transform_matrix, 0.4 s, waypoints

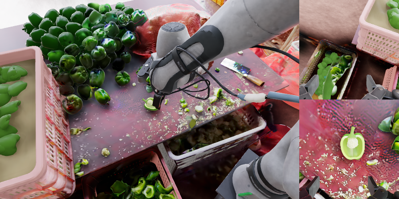R 453 -374 458, -2 6 -100, 35 -94 -6, 89. L 347 447 754, 48 1 -88, -1 -100 -2, 89. Camera 155 -11 1138, 41 -40 -82, -69 -73 1
right matrix: 0.938 0.345 -0.015 0.453 0.345 -0.936 0.064 -0.374 0.008 -0.065 -0.998 0.458; gripper: 0.089
left matrix: 0.875 -0.005 0.484 0.347 -0.014 -1.000 0.015 0.447 0.484 -0.020 -0.875 0.754; gripper: 0.089

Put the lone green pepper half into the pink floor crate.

right matrix: 0.968 0.250 -0.010 0.496 0.250 -0.968 0.008 -0.369 -0.008 -0.010 -1.000 0.443
